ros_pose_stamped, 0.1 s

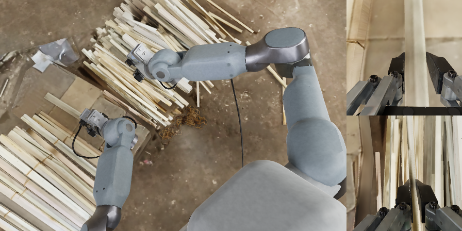R 610 -172 194, 48 11 -87, 22 -98 0, 8. L 603 78 105, 60 19 -78, 30 -96 0, 26. Camera 117 66 1437, 21 -18 -96, -65 -76 0
right_pose: {position: {x: 0.6104, y: -0.1720, z: 0.1940}, orientation: {x: -0.961, y: -0.105, z: -0.255, w: 0.029}}
right_gripper: {position: 0.0079}
left_pose: {position: {x: 0.6032, y: 0.0783, z: 0.1052}, orientation: {x: -0.933, y: -0.141, z: -0.327, w: 0.050}}
left_gripper: {position: 0.0256}

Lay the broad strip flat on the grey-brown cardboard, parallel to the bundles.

right_gripper: {position: 0.0000}
left_pose: {position: {x: 0.6042, y: 0.0775, z: 0.1022}, orientation: {x: -0.933, y: -0.140, z: -0.328, w: 0.049}}
left_gripper: {position: 0.0000}
